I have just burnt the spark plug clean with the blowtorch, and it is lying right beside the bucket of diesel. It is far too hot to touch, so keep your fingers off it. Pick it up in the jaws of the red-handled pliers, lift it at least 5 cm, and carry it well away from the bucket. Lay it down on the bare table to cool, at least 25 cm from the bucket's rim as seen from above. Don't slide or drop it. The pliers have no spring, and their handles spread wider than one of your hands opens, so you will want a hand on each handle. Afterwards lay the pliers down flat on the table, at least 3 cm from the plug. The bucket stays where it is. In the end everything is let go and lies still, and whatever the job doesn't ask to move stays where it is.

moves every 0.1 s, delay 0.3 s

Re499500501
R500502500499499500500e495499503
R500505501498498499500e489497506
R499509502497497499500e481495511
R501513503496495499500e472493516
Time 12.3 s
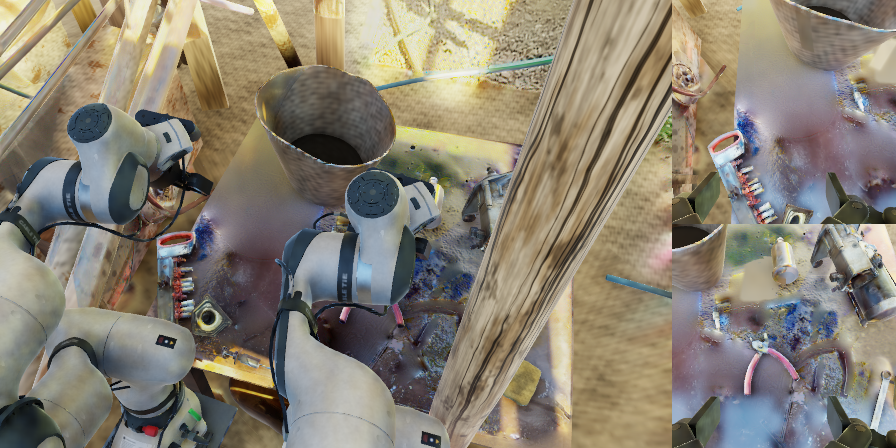C550 R526711411516589543593501463089e496658264 L422708448514587546595502468089e394661298

R503517504495494499500e465491522
R505521506494493498500e460489528
R506525508493492499500e458488534
R507529510493491499500e457487540
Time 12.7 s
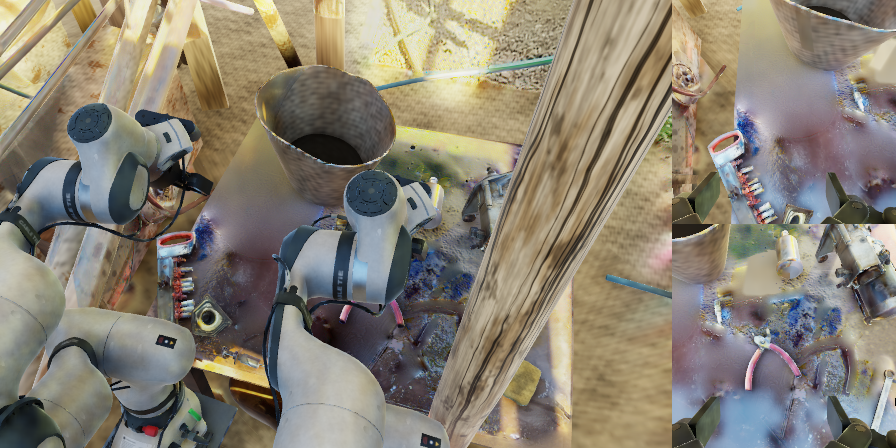C550 R524713411514590541594500467089e492657266 L422708448514587546595502468089e394661298

R508532512494490500500e458486546
R509535514494490501500e459486551
R511538515495489502500e462487556
R512541516496489503500e466487560
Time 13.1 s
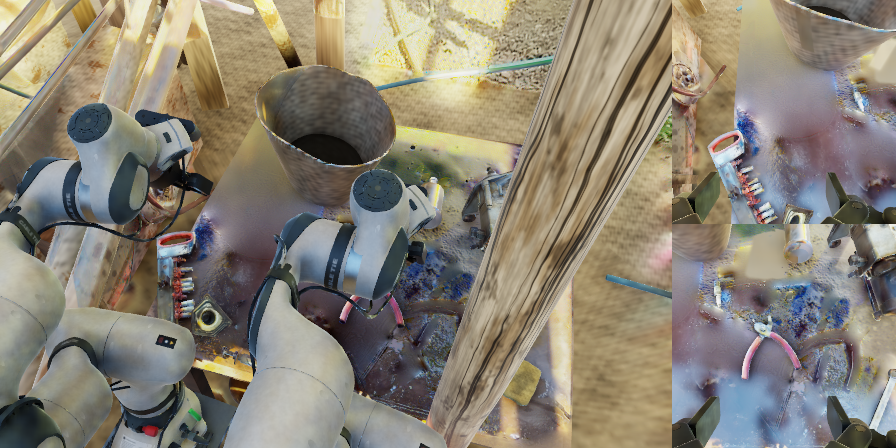C550 R524722412511593535597498474089e481654275 L422708448514587546595502468089e394661298

R513543516498488503500e471488563
R514544516499489504500e477488565
R515545516500489505500e483489567
R516546515502489505500e489490568
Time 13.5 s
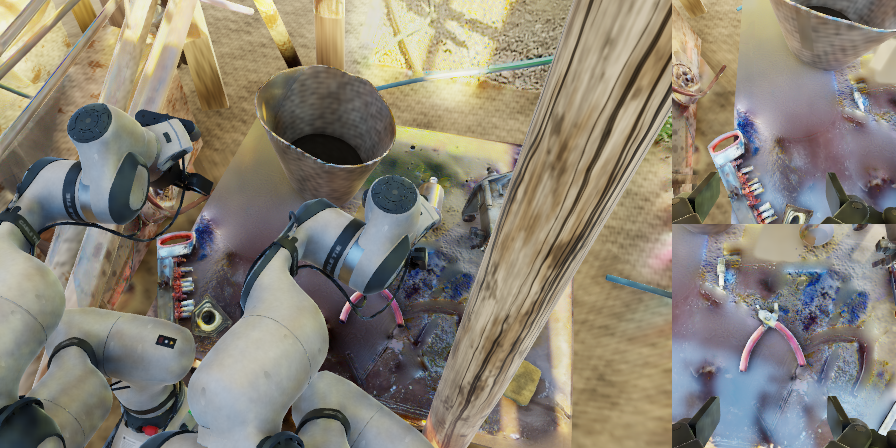C550 R525732414505595530599500483089e470651287 L422708448514587546595502468089e394661298

R517546515504490505500e495490567
R517544515505491505500e501491565
R516542515507492505500e507491562
R515540515508493504500e512492559
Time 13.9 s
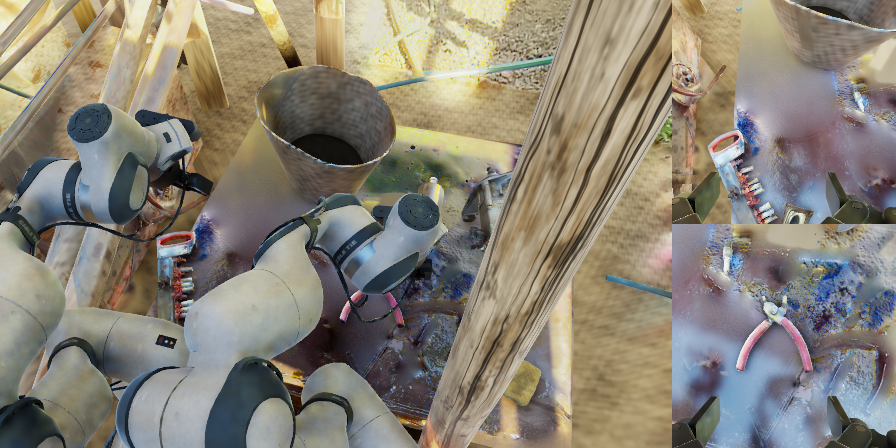C550 R528749417495596529600507495089e463648308 L422708448514587546595502468089e394661298

R515536515509494503500e516492554
R514533514510495503500e519493550
R513529514510496502500e521493545
R513526513510496501500e522494540
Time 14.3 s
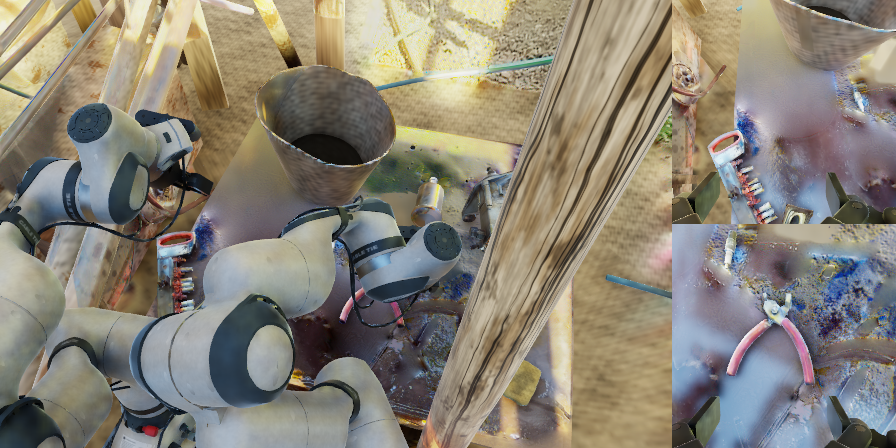C550 R532762419487594533599513502089e463647323 L422708448514587546595502468089e394661298

R513522513510497500500e523494535
R512518513509498499500e522495530
R511515512508499499500e521495525
R510511511507499498500e519496520
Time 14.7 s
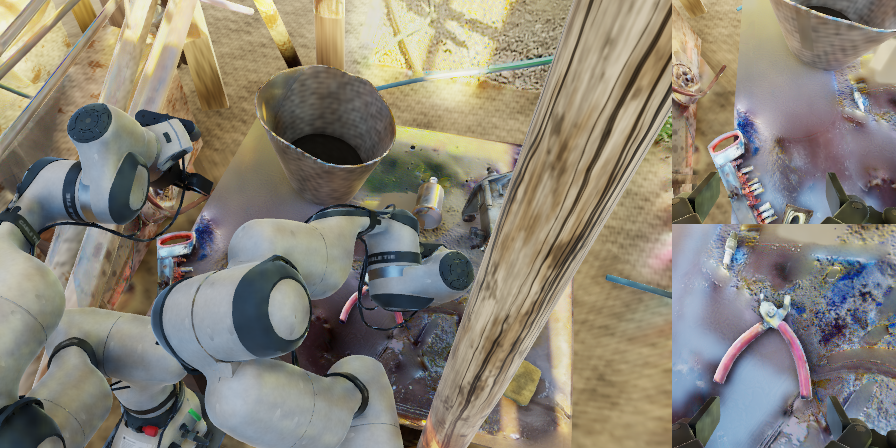C550 R534773420482589541598516508089e468645338 L422708448514587546595502468089e394661298

R509508510506500498500e515496515
R508504509505500498500e512497510
R507501508503500498500e508498507
R507499508502500498500
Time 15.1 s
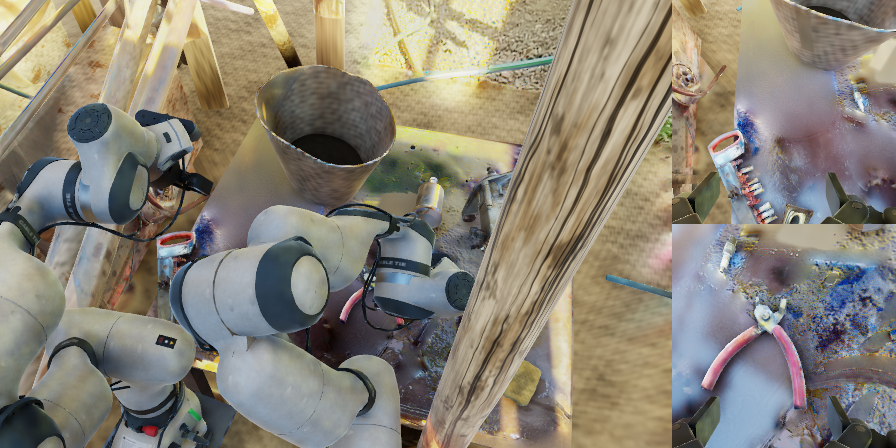C550 R536779422480586547598517511089e472644344 L422708448514587546595502468089e394661298

R506498507
R506499507501500497500
R506499506501500497500
R505499505
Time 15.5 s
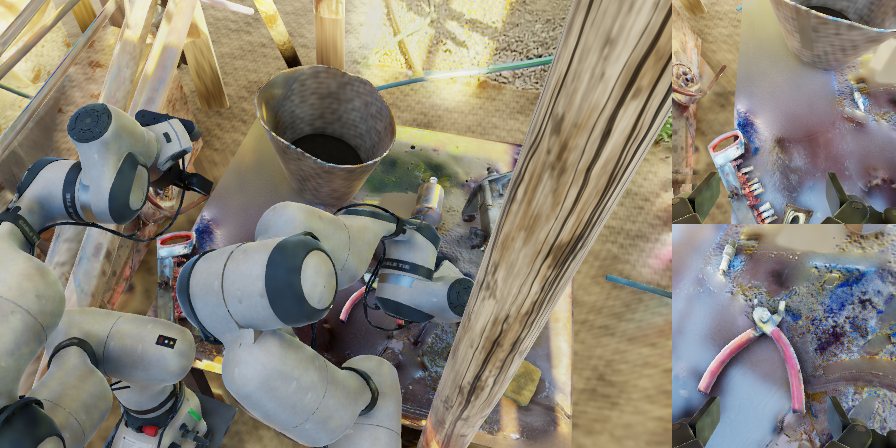C550 R536780422480585549598517511089e474644346 L422708448514587546595502468089e394661298

R504499503
R503499502
hold
hold
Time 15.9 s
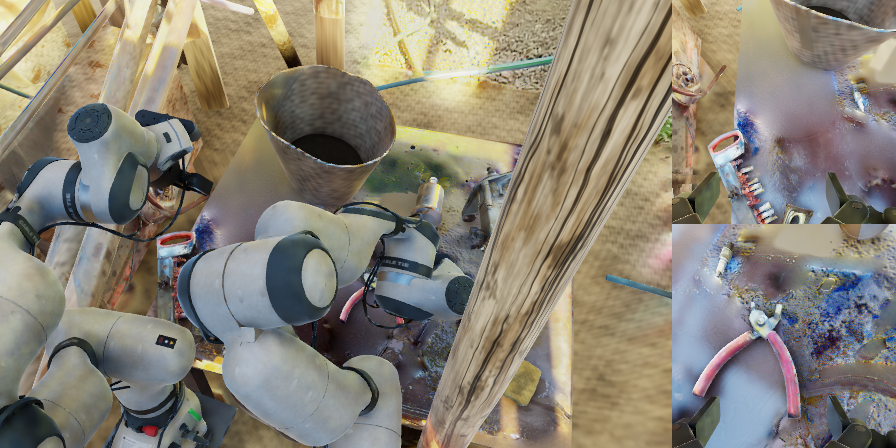C550 R537779423482585549598515511089e474644347 L422708448514587546595502468089e394661298

hold
hold
hold
R500501499500500500460 L508507502500500500460
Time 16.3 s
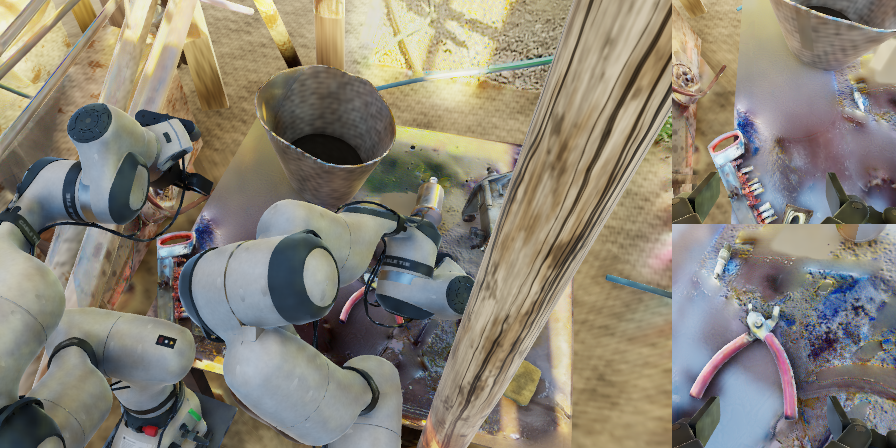C550 R538779424482585550598514511089e475644347 L422708448514587546595502468089e394661299

R500502500500500500460 L516513505500500500460
R500502500500500500460 L527522508500500501460
R500503500500500500462 L536528511499500500461
R500503500500500500472 L540531512499500500470
R501503500500500500481 L541533513499500499479
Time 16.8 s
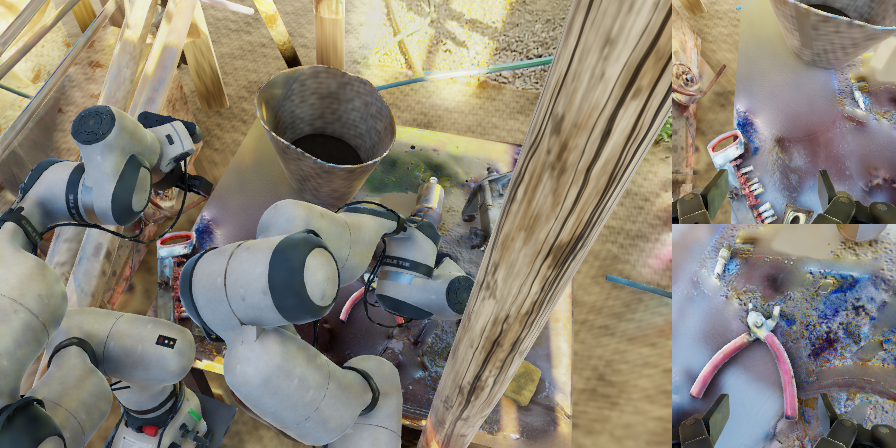C550 R538779424482585550598514511072e475644347 L423710448514588546595502468073e394660299

R501503501500500500491 L541533514499500499488
R501503501 L541533513
R501503501 L541534513499500499500
R501503501e509497502 L541534513499501499500
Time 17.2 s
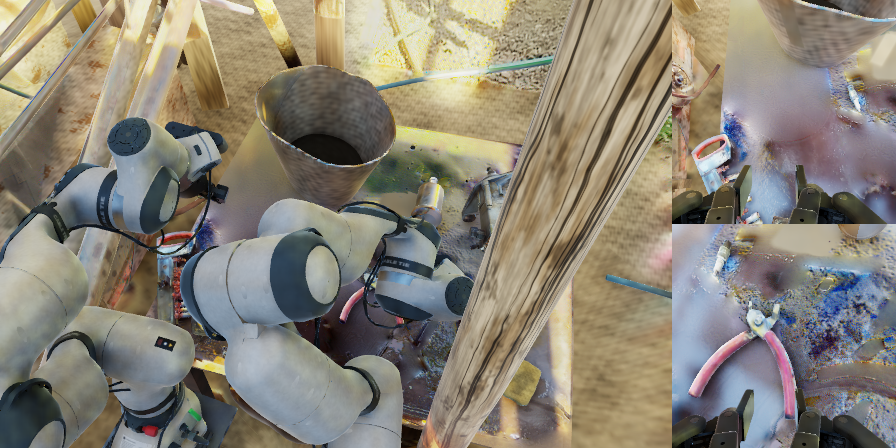C550 R538780424482585550598514511039e475644348 L433719451513588546594504467040e395654305

R501503501e509496502 L541535513
R500503501 L541536512499501498500
R500504501 L541537512499501498500
R500504501 L540537511499502498500
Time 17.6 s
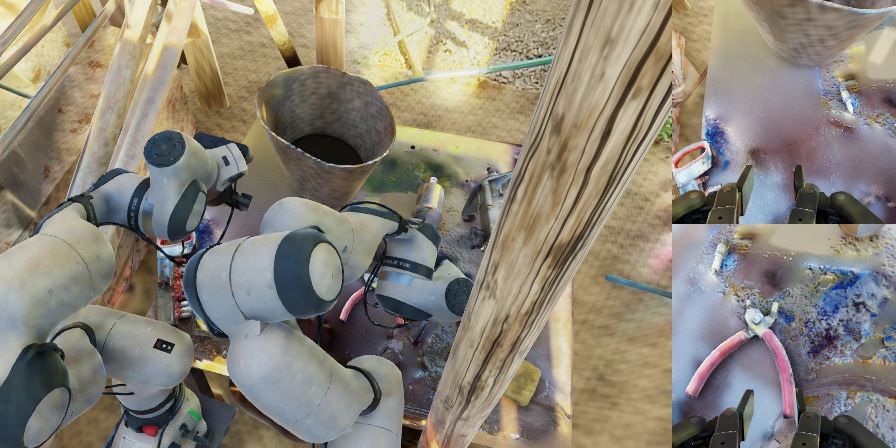C550 R538781424482585549598514511039e476644349 L442728454513588546594504466038e397646314

R500505501 L540538510499502498500
R501505501 L540538510499503497500
R501505501 L541537511499503497500
R501505501 L540538510499503496500
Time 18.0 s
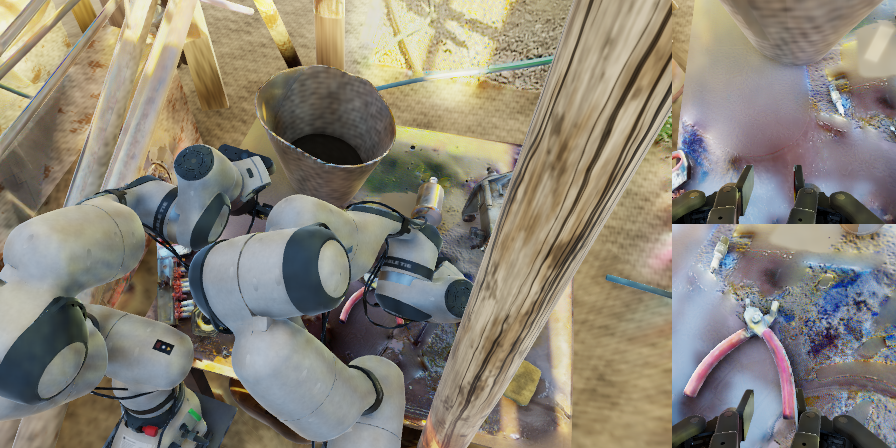C550 R538783424482585550598514511039e478643350 L453740457514588545593505463038e402638329

R501505501 L540538508499504496500
R501506501 L539539508499504496500
R501506501e508499507 L538539505499505496500
R502507501e508500507 L538539503498506495500
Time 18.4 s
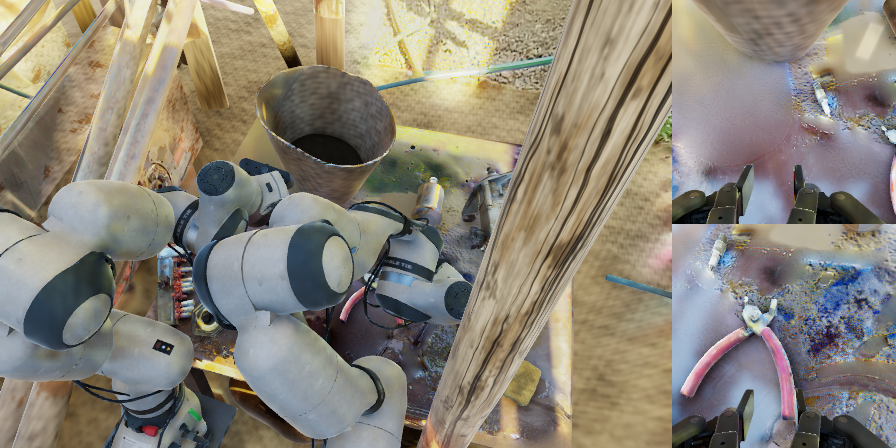C550 R538784424482585550598514511039e479644352 L463751458517588544591503459038e409633344

R501507501 L538539501498506495500
R501507501 L539538497498507495500
R501506501 L540536493497508494500
R501506501 L540534491497508494500
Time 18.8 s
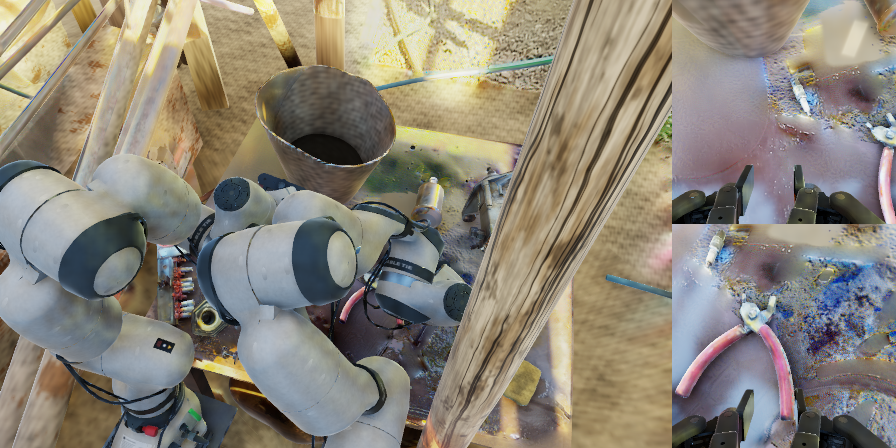C550 R538786424482585549598514511039e480644354 L472763457522588542589500454038e415632360

R501506501 L540531490497508494500
R502506501 L541530488496508494500
R502506501 L543529485496508494500
R502506501 L545527484496508494500
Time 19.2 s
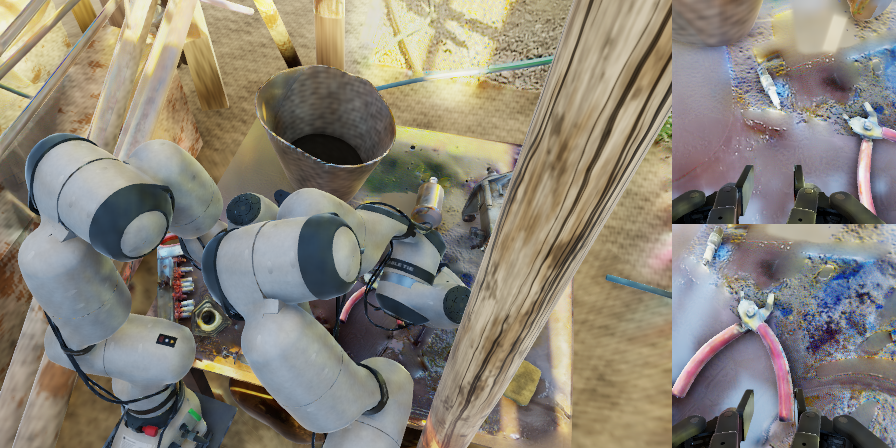C550 R538788424482585550598514511039e481644356 L482774454529588538585494448038e420634375

R502506501 L546525483496507494500
R502505501 L544522483496507495500
R502504500 L535516488497505496500
R502504500 L531513491498504496500
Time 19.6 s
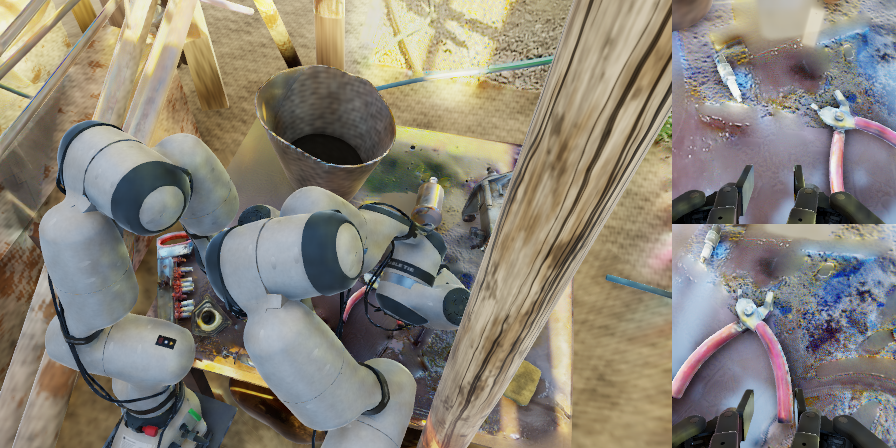C550 R538790424482585550598514511039e482645357 L492782448536588531581488442038e424638388

R502504500e497505506 L527510494498503497500
R502504500e497505506 L525508494499503497500
R502503500 L523506495499503497500
R502502500 L520505496500503497500
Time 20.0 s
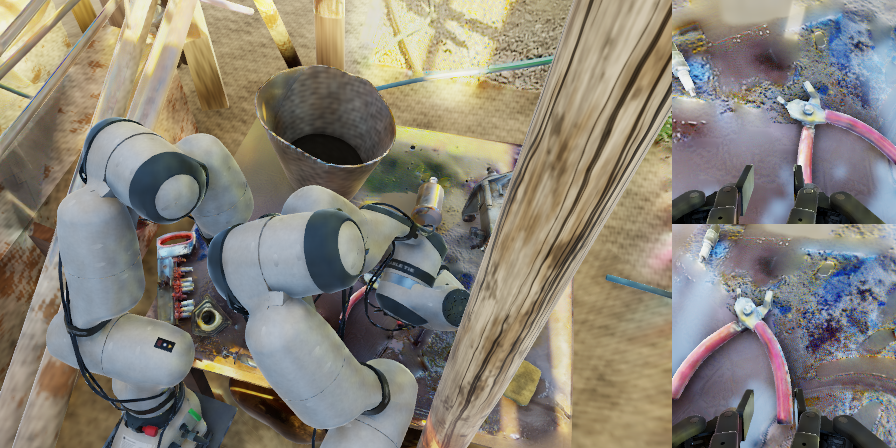C550 R538791425482585550598515511039e483645358 L501788443540588525577482439038e428643396

R502502500 L517504497500502498500
R502502500 L516503497
R502502500 L515502497500502498500
R502502500 L514502498
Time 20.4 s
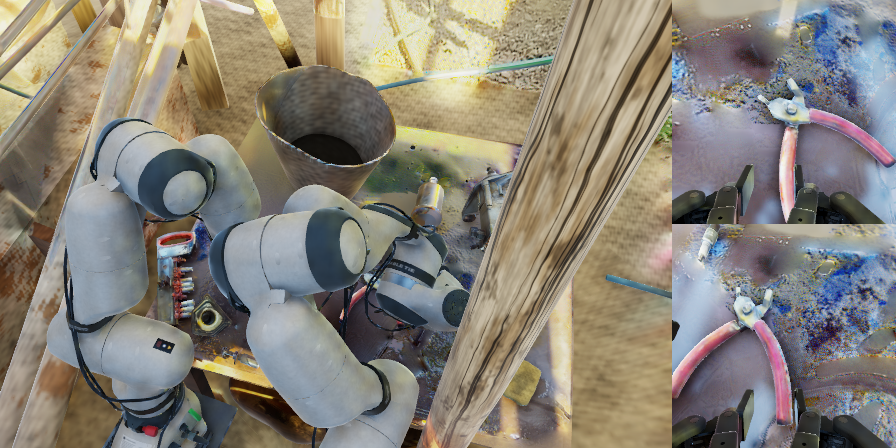C550 R538792425482585550598515511039e483646359 L506790441542588522576479438038e430645399

R501502500 L513502499
L511501500
L509500501
L507499503
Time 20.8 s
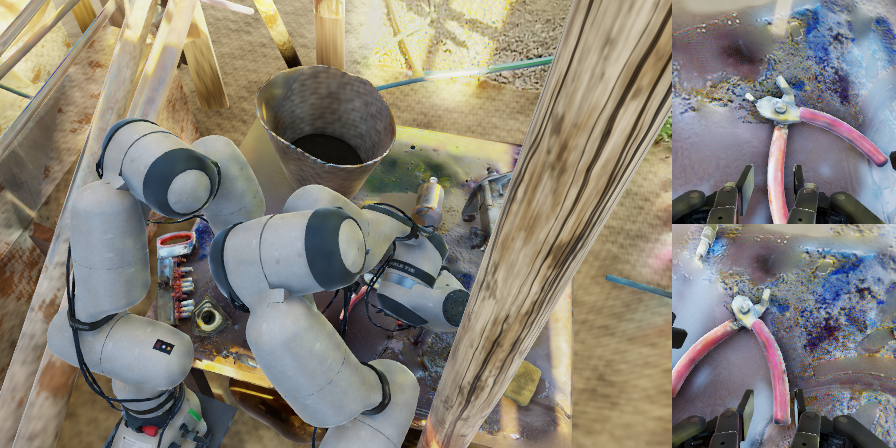C550 R539792425482585550598514511039e483646360 L509792439543588520575478437038e431647401

L505498504
L504499503
L502499502
hold
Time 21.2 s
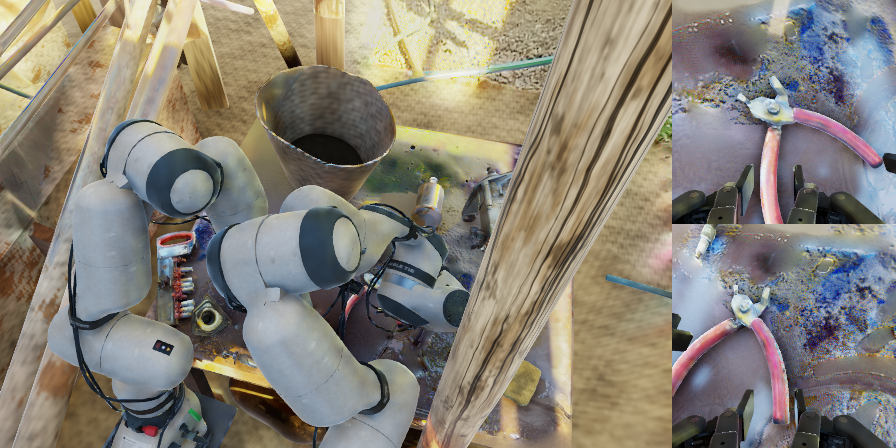C550 R539792425482585550598514511039e481647360 L511792439544588520574477437038e432647402

hold
hold
hold
hold
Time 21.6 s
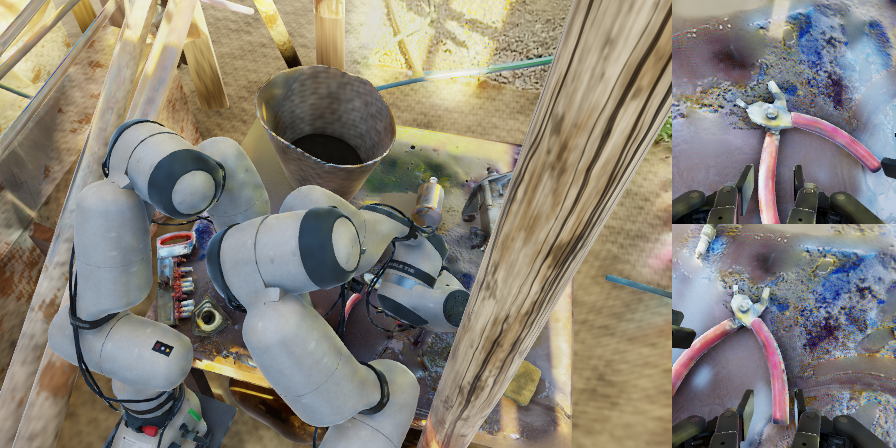C550 R539792425482585550598514511039e481647361 L512792439544587521574478437038e433648402

hold
R499505500 L500505501
R499510501 L501510502501501500500
R499516500499500500500 L501517503
R501518500 L502520502
R503518499 L502521501
R504514499 L503516501
R504512500499499498500 L503513501
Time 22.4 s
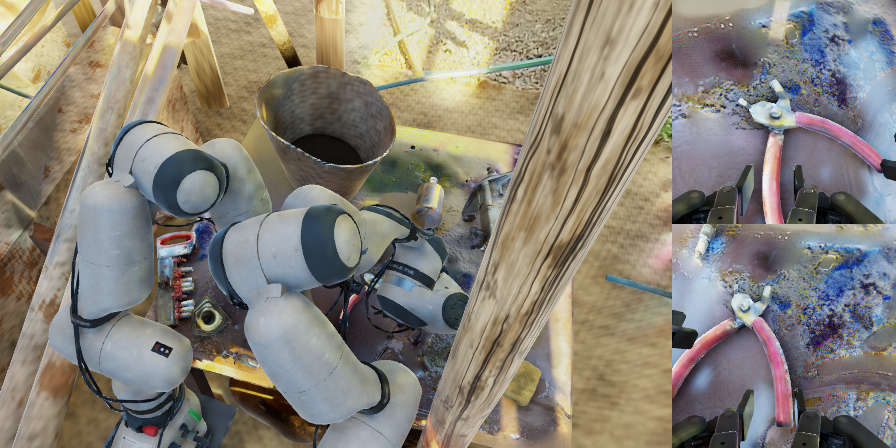C550 R538795425481585550598516510039e481648363 L511794440544587522574479436038e434649403

R504511500 L503510501
R504511501 L502509501
R504509500 L502508501
R504510500 L502508501
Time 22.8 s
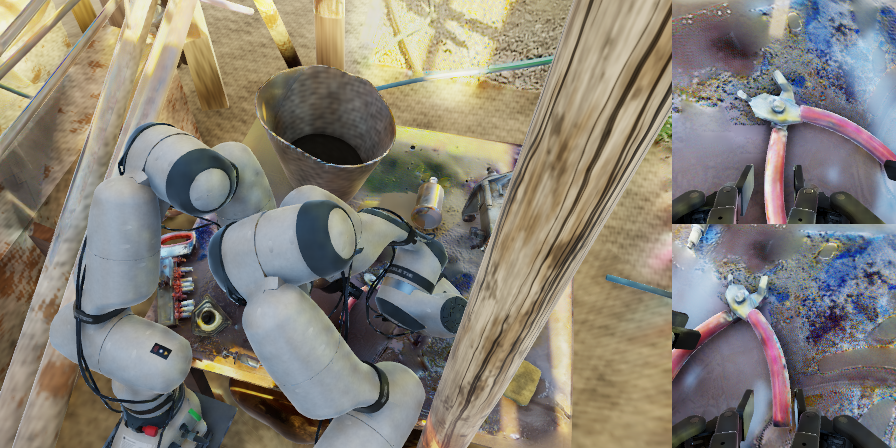C550 R538799425481585549598516510039e480652367 L511799440544587522574479436038e436653407

R503510500 L502509501
R503508500 L502506500
R503505500 L502504500
R503502501 L502502500
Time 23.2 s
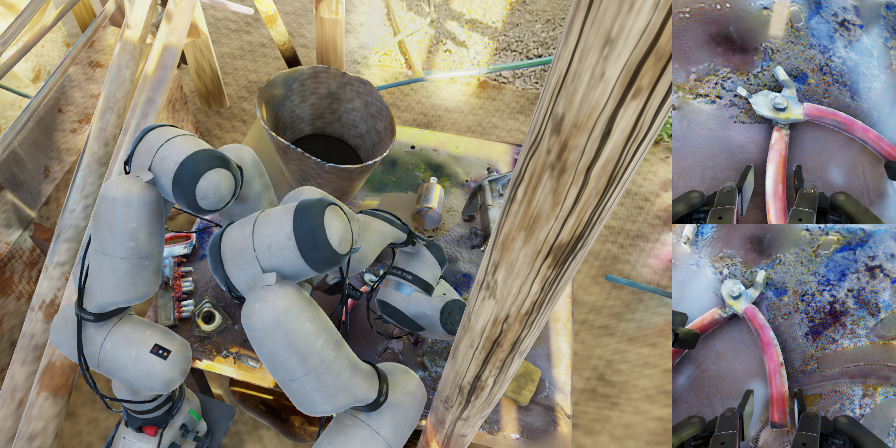C550 R538802425481585549598516510039e479654369 L511802440544587522574479436038e437655409

R503501501
R503501501
R502501501
R502501500
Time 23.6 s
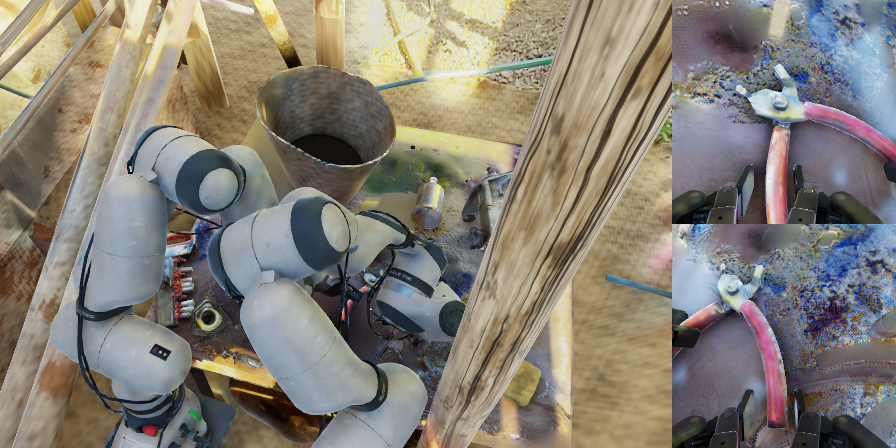C550 R538803425481585549598516510039e478656371 L512803440544587522574479436038e438657410

hold
hold
hold
hold
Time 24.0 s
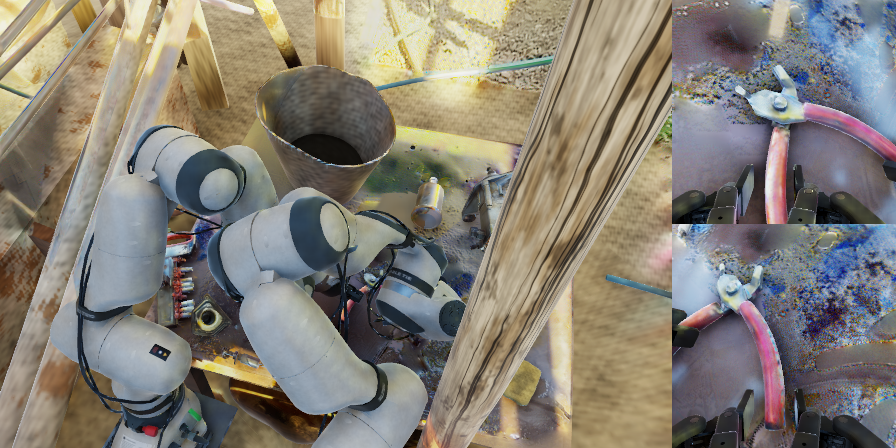C550 R539803425482585549598515510039e478656371 L512803440544587522574479436038e438657410

hold
hold
R500500500500500500488 L499502500500500500489
R500500500500500500488 L500502500500500500489
R500500500500500500463 L500502499500500500463
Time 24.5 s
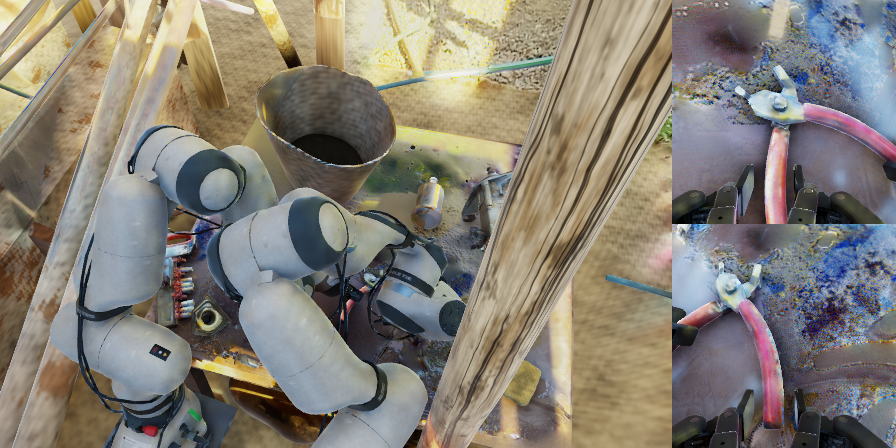C550 R539803425482585549598514511039e478656371 L512803440545587522574479436038e438657410

R500500500500500500473 L500502498499501500472
R500500500500500500474 L500502498499501500474
R501500500500500499480 L497502501499500501481
R501500500500500499480 L497501501499500501481
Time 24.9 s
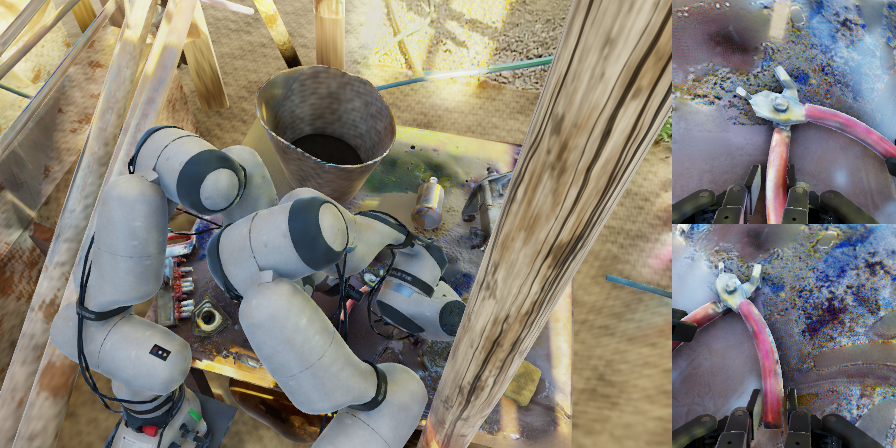C550 R539803425482585549598515511023e478656371 L512803440545587522573479436023e438657410

R501500500500500499480 L497501501499500501481
L497501501
L497501501
L497501501
L497501501
R501494500 L497494500
R502487500 L496486500
R503471509498498497490 L497474507498497498490
R504456518496496494490 L497462514496494495490
R500450527494495492490 L494459521494492492490
R495450532493495492490 L489460526493492491490
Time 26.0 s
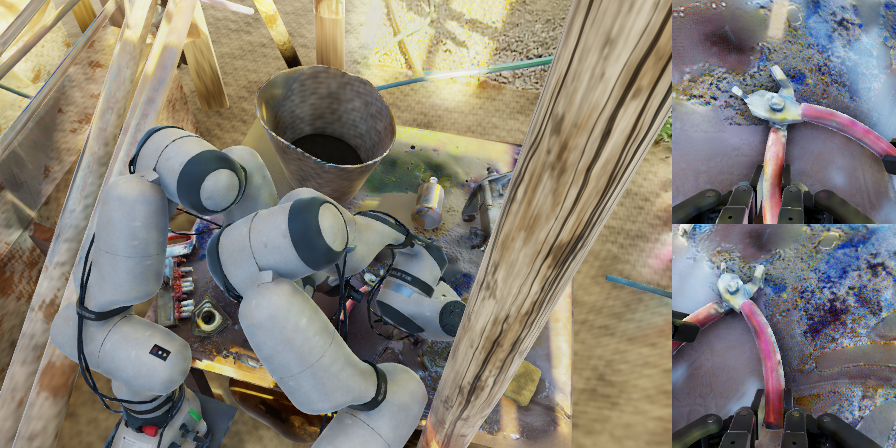C550 R539803425482585549598514512020e477656370 L513802440545587522573478436020e437656410

R492464524495497494490 L486470519494494493490
R488469522494497494490 L483476517493494493490
R487472519492498494490 L483480514492494493490
R485471520490499492490 L482481515490494492490
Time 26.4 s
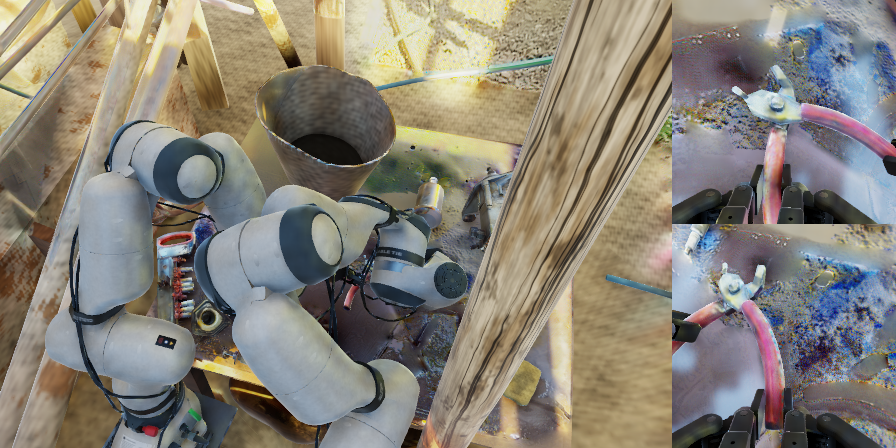C550 R540791433488589543598505517020e475651362 L513794447551584520575468442020e428654412

R483471522489500491490 L480482517489495491490
R479473521488501490490 L478485517488496490490
R478474520488503490490 L477486517487498490490
R476475518487505489490 L477487516486499489490
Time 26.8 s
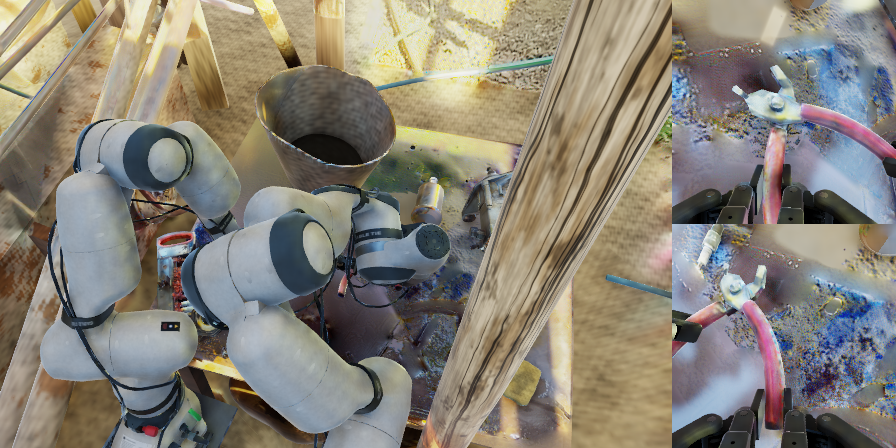C550 R535783440492593535598500522020e472650356 L509789452555582516576459449020e413654415

R476474517486506489490 L477487516485501489490
R475474516485508489490 L477487516485503489490
R476474516484509488490 L478487517485505488490
R477474516484510488490 L480487517485506488490
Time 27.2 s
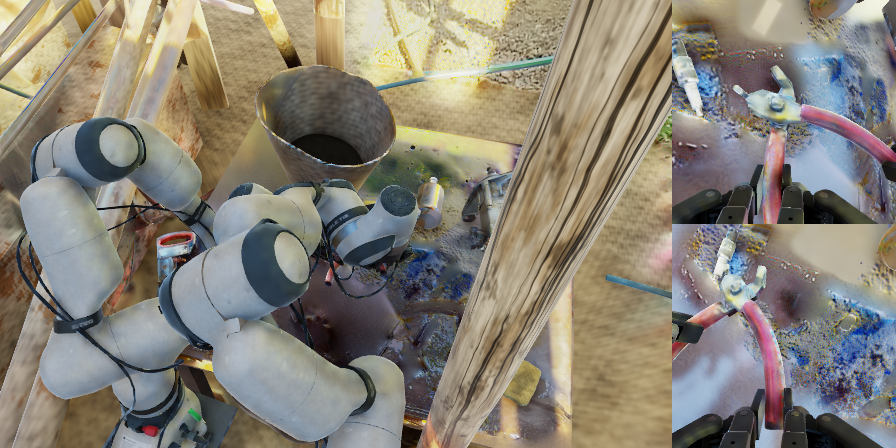C550 R525777447499597524597495522020e464653352 L500787457560579507574447458020e391660419

R478474516484511488490 L482487517486507489490
R481475515485513489490 L484487518486508489490
R484477515485513489490 L487487518487508490490
R492481512489510492490 L494488515491506492490
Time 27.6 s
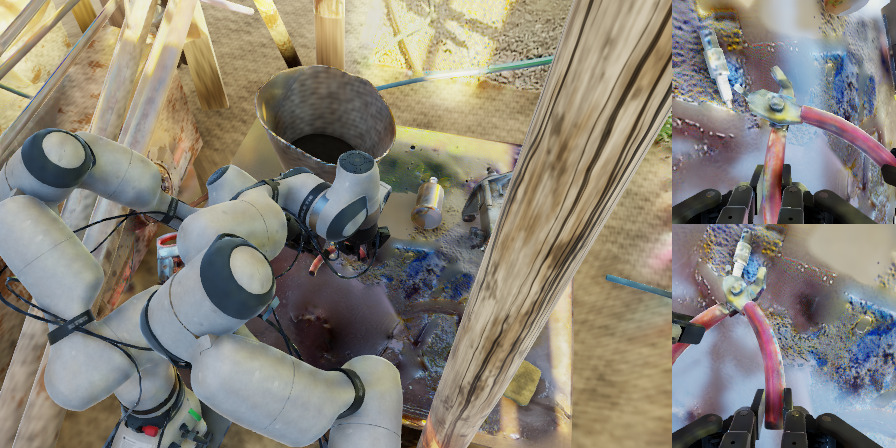C550 R514772451508599508598490518020e454661350 L491786461566574491568435466020e368672418

R496483512490510492490 L496489515492505494490
R497485510490510493490 L497489513493505495490
R497486509491510494490 L496489513494505496490
R498487509493509495490 L497490513495504497490
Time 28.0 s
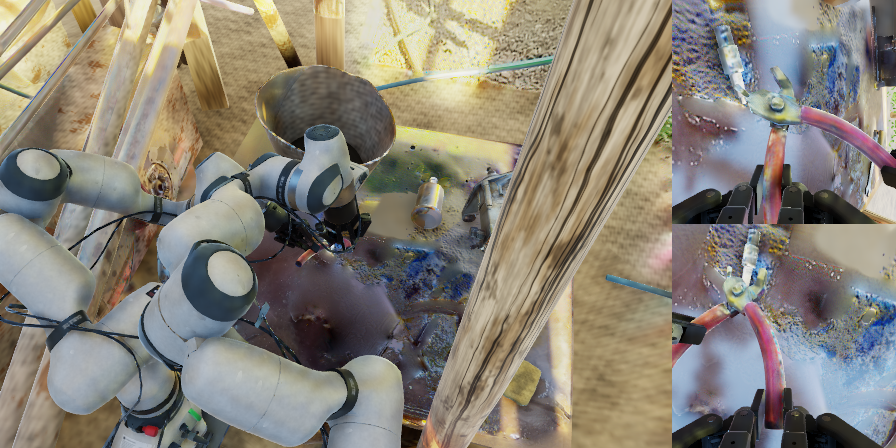C550 R507769455516599495598485513019e450668353 L485785464571567477560426471020e357684417

R501492507494508495490 L499493512497503498490
R503495505496508496490 L501496510498502498490
R504498503496507496490 L501498509499502499490
R504499502497507496490 L501499508500503499490
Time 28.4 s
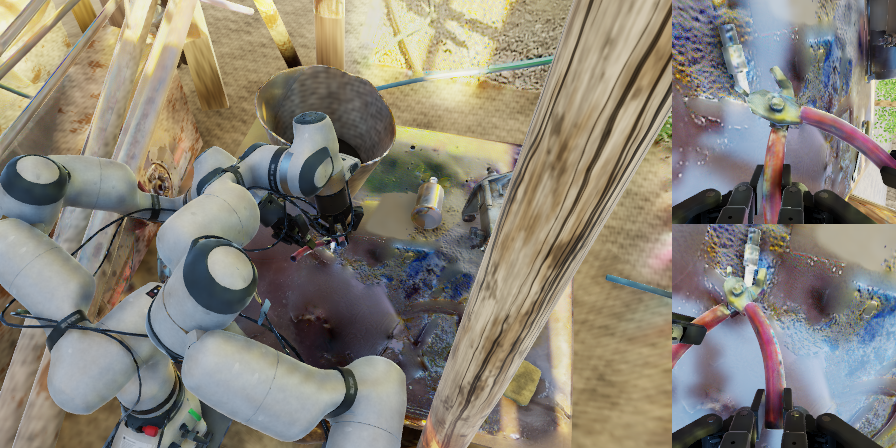C550 R503767457519597486598482509019e449672358 L483785466572562468556421474020e355690418

R503499503497507496490 L500499508
R504497502498506496490 L500497508
R505495502498505497490 L500494507
R506492501499504497490 L501492506
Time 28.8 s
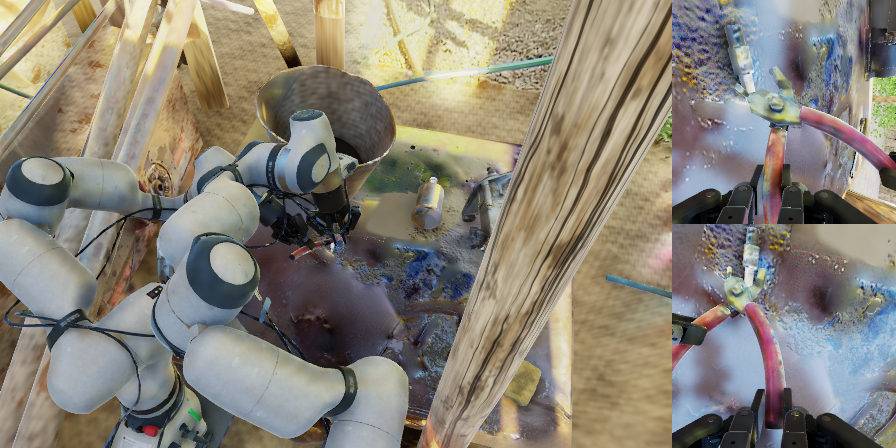C550 R502769459520596482598481505019e450674361 L482787468572559464554420476020e356693420

R506491500499504497490 L501490505
R506491500499504498490 L501490505
R506491500499504498490 L501490505
R506492499499503498490 L500490504
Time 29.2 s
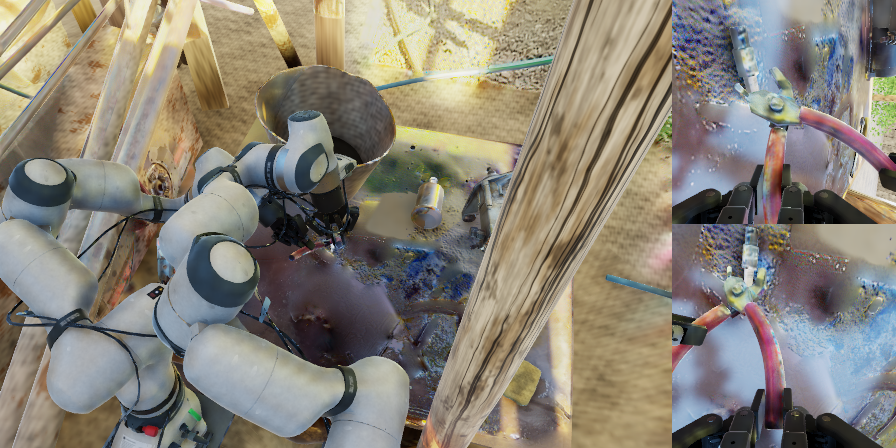C550 R501770459520596481598480504019e450676362 L482789468572559463554419476020e356695421

R506493499 L499492503
R505495498 L497494501
R504498497 L495497500
R503500497 L494499500
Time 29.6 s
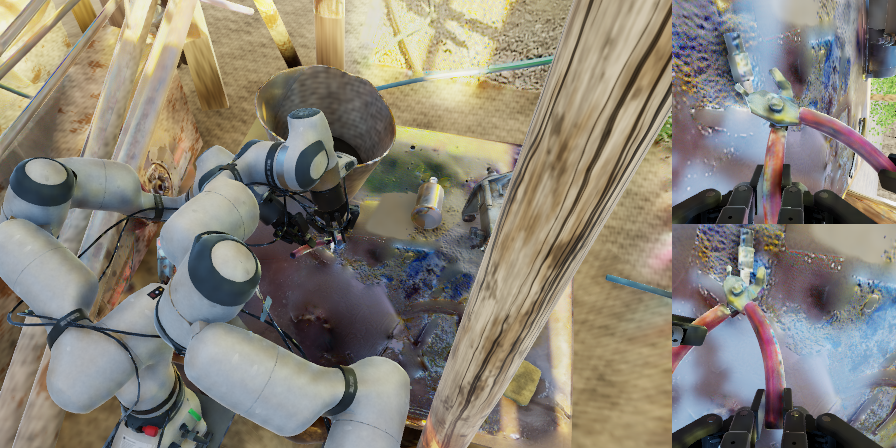C550 R502769460521596481598479502019e450676363 L483787469573558464553419475020e357694421

R503501497 L494500500
R503501497 L495500500
R504502497 L496501500
R504502497 L496501499
